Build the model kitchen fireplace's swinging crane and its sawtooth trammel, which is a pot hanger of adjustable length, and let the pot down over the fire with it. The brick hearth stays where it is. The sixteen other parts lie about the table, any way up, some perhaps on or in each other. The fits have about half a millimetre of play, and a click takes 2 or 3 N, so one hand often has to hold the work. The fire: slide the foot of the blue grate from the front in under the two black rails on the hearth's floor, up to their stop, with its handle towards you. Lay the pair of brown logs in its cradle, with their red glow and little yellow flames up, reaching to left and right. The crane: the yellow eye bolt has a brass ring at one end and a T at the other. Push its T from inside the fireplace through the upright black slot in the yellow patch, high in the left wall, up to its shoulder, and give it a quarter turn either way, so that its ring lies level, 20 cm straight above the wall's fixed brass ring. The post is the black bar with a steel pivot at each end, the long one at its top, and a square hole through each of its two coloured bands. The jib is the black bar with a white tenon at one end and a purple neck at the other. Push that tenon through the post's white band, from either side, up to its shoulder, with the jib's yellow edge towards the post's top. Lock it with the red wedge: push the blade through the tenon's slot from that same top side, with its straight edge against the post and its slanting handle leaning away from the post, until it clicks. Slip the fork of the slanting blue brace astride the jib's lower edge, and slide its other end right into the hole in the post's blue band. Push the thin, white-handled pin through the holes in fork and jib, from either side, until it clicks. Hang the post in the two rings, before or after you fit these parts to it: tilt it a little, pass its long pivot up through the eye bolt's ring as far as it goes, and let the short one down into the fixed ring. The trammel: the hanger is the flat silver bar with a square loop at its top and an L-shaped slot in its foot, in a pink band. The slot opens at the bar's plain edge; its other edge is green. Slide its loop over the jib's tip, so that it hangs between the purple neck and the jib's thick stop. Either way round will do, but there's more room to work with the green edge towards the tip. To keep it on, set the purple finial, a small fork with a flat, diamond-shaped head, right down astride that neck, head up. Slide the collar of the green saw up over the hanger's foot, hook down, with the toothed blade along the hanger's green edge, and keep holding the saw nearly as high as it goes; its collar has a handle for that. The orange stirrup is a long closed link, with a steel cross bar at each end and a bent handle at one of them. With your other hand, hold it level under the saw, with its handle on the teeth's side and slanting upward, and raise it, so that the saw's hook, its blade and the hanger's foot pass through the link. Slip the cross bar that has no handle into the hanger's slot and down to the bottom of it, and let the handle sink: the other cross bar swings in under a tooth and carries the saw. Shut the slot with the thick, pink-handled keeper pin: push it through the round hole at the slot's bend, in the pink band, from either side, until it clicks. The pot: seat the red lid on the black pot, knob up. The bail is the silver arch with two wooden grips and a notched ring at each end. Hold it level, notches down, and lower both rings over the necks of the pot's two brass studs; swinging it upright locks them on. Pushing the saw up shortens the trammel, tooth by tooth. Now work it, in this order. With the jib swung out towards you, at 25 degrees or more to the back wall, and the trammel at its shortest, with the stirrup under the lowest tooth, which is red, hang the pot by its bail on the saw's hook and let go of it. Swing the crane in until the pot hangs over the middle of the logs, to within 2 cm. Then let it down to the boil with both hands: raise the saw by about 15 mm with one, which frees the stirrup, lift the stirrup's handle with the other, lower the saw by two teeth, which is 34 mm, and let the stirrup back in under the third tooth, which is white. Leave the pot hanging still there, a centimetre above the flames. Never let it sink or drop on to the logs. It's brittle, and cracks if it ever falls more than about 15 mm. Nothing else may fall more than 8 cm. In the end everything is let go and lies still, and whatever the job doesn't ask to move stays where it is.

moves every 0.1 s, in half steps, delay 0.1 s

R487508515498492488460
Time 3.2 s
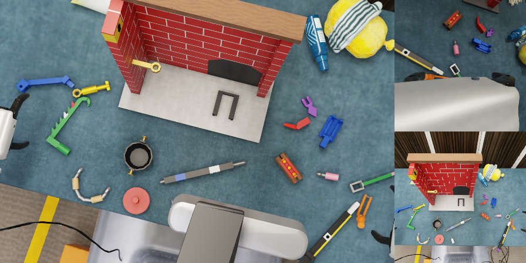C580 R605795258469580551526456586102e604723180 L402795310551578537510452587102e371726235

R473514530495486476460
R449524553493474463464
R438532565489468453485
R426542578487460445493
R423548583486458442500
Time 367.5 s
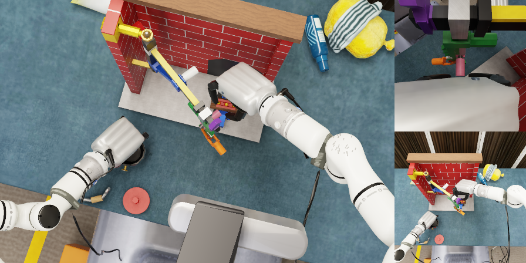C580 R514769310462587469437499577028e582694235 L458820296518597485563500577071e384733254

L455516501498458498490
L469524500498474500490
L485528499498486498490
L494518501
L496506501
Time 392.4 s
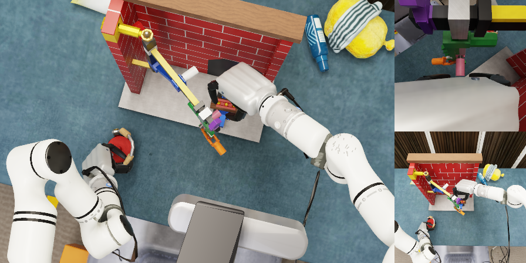C580 R514769310462587469437499577029e582694235 L458823289576560527442543569014e431728277

L482494491503502455490
L482496491505500454490
L478496492505500454490
L478498494505500454490
L477500496507500456490
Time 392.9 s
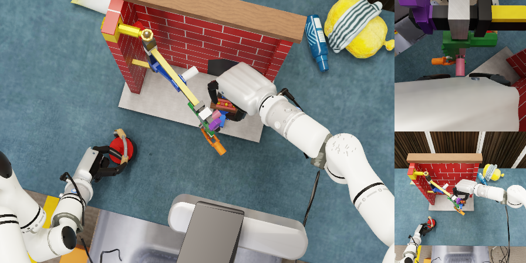C580 R514769310462587469437499577029e582694235 L456820288594520529465560572014e405731271

L479502496508502460490
L481502496507502462490
L485504497505502473490
L489506496505502483490
L497502496502502491490
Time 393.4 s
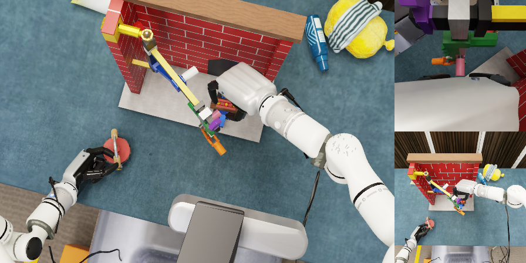C580 R514769310462587469437499577029e582694235 L452820288595487529486565575014e390736259

L499502496
hold
hold
hold
hold
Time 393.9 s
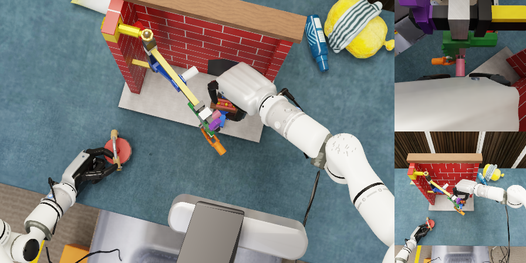C580 R514769310462587469437499577029e582694235 L452820287595485528488565575014e389737258

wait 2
R513516506500512498500 L500486500
R527530511497522495500 L500474500
R532564508482526493500 L506464501502504502490
R532588506471526496500 L510460500503510504490
R516612501465512499500 L527468495502522508490
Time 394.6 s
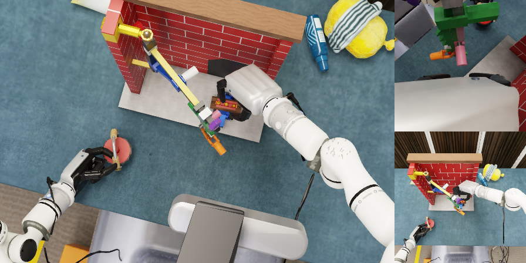C580 R518774312460586470447504584029e582695235 L452816287595485527489564576014e389734259

R497620496462498505500 L542480487503534514490
R475612487468488513500 L560494482503540514490
R466600484476484515500 L568504482500542512490
R463578479486486513500 L576510483498542509490
R469564476493490507500 L575512489499540504490
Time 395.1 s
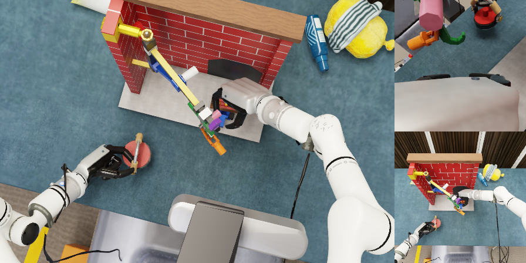C580 R515803310455571446444525579029e568712248 L465813284600494496506563577014e397724268

R475540478497496505500 L578512495498538498490
R482528481 L581512498495538497490
R490512492 L580510504495536495490
R495504497 L580508511496534491490
L569508517496532489490
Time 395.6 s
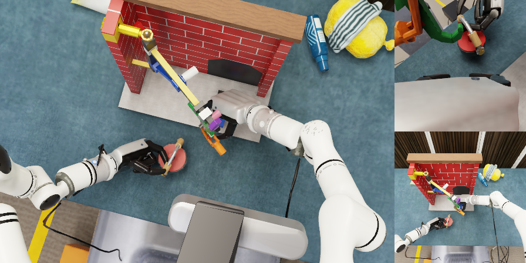C580 R511811306455569443441525577029e567720249 L484815283594489467531566568014e410723274

L561506518497530486490
L540512515500522492490
L526516507501514494490
L511512504500506498490
L506504499
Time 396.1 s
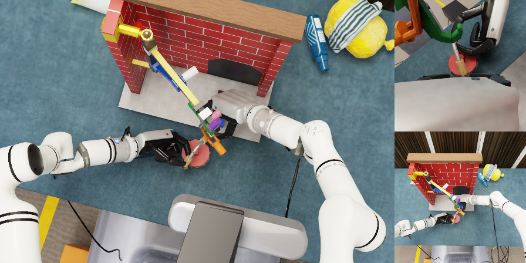C580 R511811306455568443441525577029e567720249 L495817287586480453547566559014e421730276

hold
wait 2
R495510493498500500500
R489518486496500499500
R491514487
R493514487
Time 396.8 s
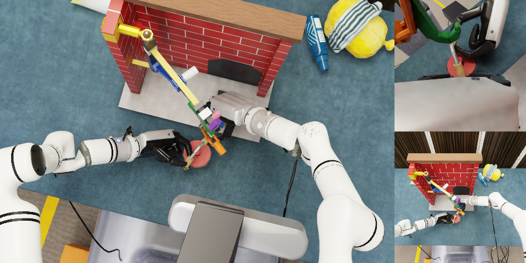C580 R509813304454568442442526577029e566721249 L496818287585480452548565559014e422731276

R491514487498500498500
R489514486
R494510491
R494510491498500498500
R494510491
